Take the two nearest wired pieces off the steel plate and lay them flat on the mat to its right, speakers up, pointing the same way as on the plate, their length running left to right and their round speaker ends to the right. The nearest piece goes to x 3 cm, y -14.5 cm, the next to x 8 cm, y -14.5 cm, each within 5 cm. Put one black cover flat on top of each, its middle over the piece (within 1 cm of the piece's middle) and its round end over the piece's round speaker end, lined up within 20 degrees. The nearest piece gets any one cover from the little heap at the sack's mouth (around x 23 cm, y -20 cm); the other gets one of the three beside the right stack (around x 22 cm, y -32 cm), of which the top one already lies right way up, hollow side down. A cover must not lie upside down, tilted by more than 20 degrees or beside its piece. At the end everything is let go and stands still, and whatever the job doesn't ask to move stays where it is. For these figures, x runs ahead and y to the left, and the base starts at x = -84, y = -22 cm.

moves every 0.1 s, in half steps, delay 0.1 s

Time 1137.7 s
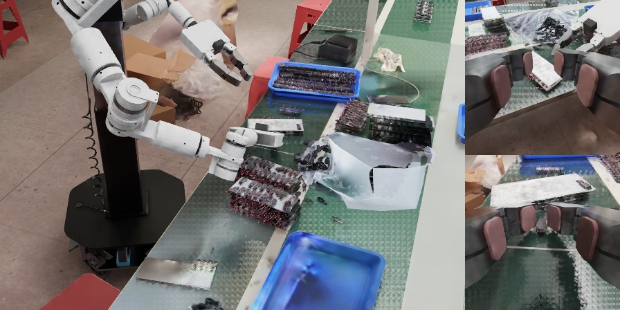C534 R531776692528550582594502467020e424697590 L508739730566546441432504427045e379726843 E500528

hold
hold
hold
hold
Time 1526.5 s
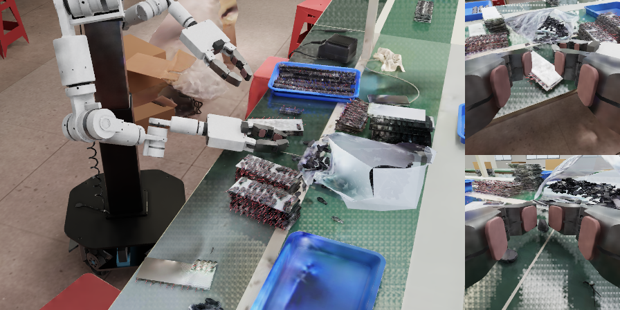C534 R544774678597522504504503400020e385720616 L508739730567546441432504426046e379726843 E500528

hold
hold
hold
hold
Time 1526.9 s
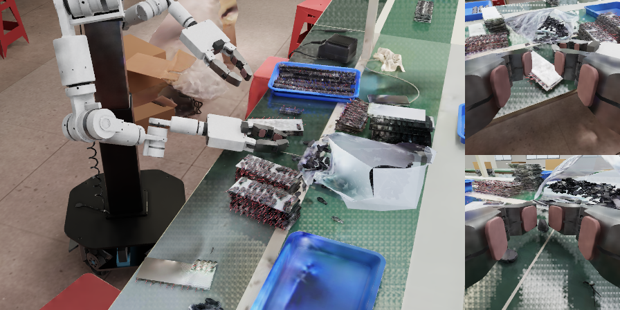C534 R544774678597522504504503400020e385720616 L508739730567546441432504426046e379726843 E500528

hold
hold
hold
hold
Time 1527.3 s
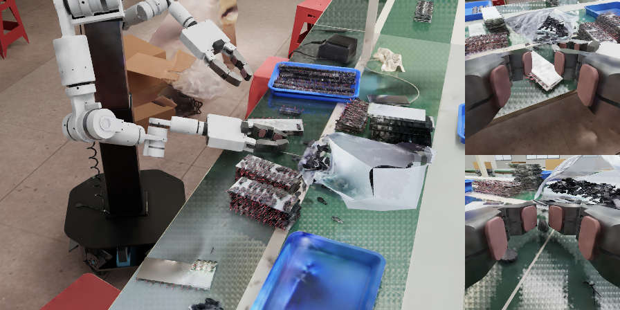C534 R544774678597522504504503400020e385720616 L508739730567546441432504426046e379726843 E500528

hold
hold
hold
hold
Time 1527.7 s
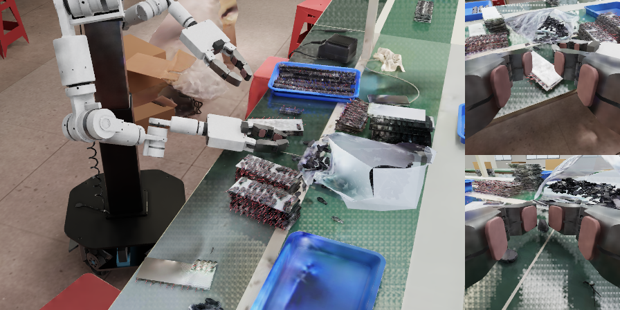C534 R544774678597522504504503400020e385720616 L508739730567546441432504426045e379726843 E500528

hold
hold
hold
hold
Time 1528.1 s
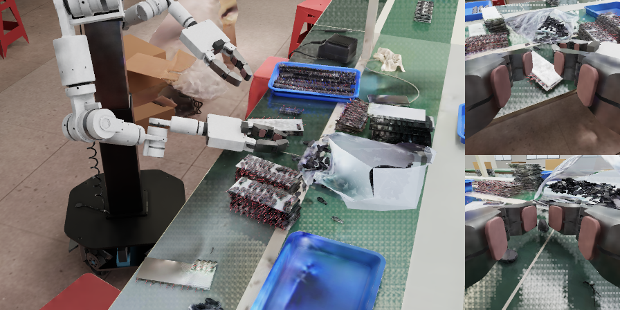C534 R544774678597522504504503400020e385720616 L508739730567546441432504426045e379726843 E500528

hold
hold
hold
hold
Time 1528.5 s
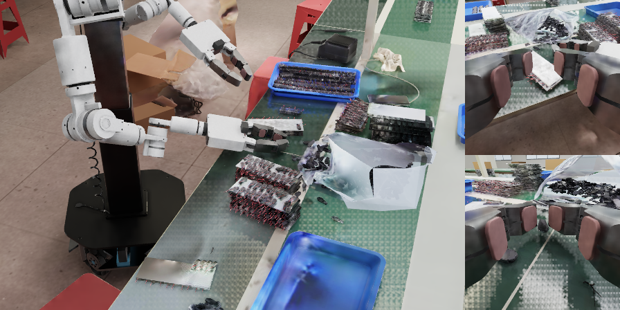C534 R544774678597522504504503400020e385720616 L508739730567546441432504426046e379726843 E500528

hold
hold
hold
hold
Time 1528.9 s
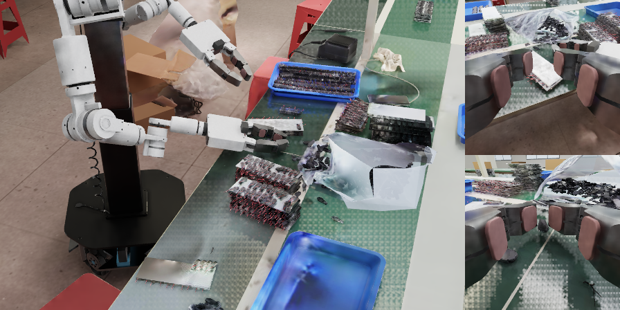C534 R544774678597522504504503400020e385720616 L508739730567546441432504426045e379726843 E500528

hold
hold
hold
hold
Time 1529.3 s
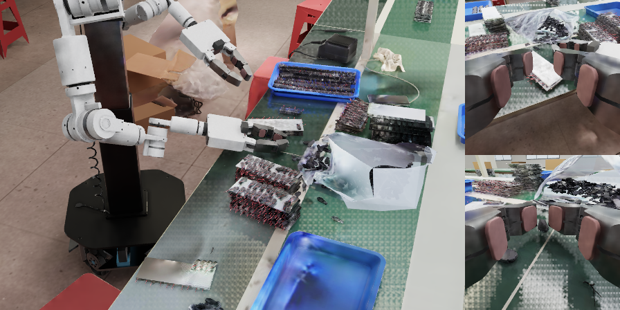C534 R544774678597522504504503400020e385720616 L508739730567546441432504426045e379726843 E500528

hold
hold
hold
hold
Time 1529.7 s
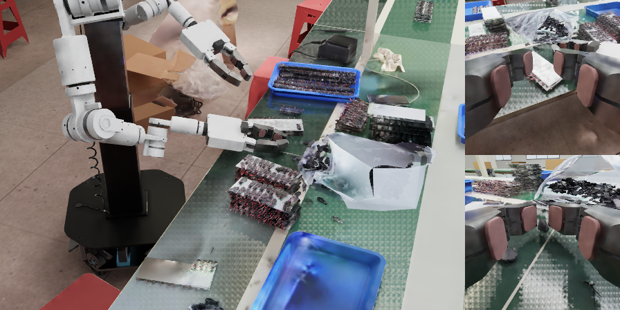C534 R544774678597522504504503400020e385720616 L508739730567546441432504426046e379726843 E500528

hold
hold
hold
hold
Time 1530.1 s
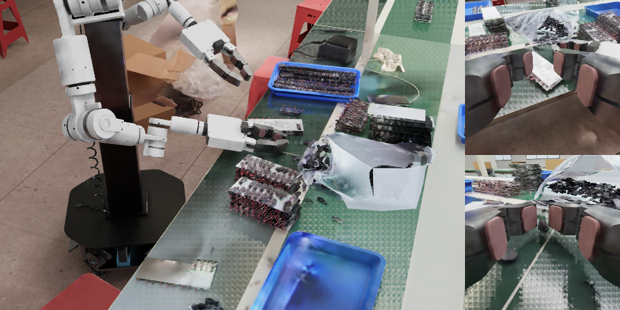C534 R544774678597522504504503400020e385720616 L508739730567546441432504426046e379726843 E500528

hold
hold
hold
hold
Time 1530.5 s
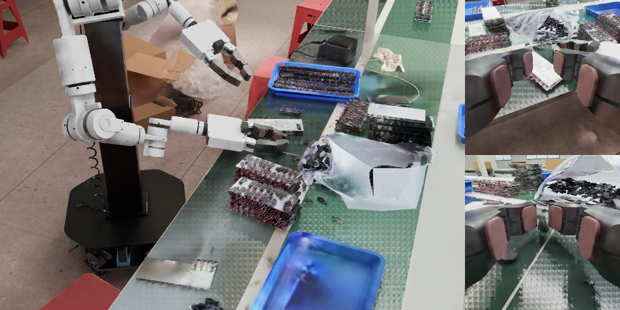C534 R544774678597522504504503400020e385720616 L508739730567546441432504426046e379726843 E500528

hold
hold
hold
hold
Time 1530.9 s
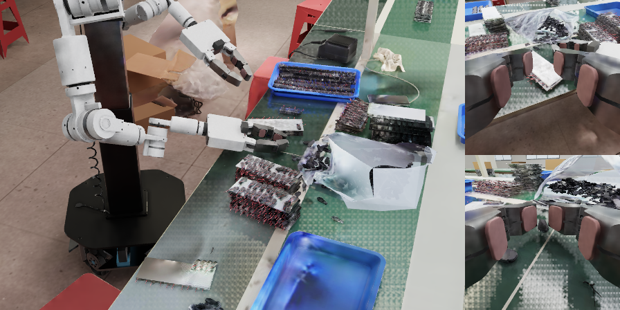C534 R544774678597522504504503400020e385720616 L508739730567546441432504426046e379726843 E500528

hold
hold
hold
hold
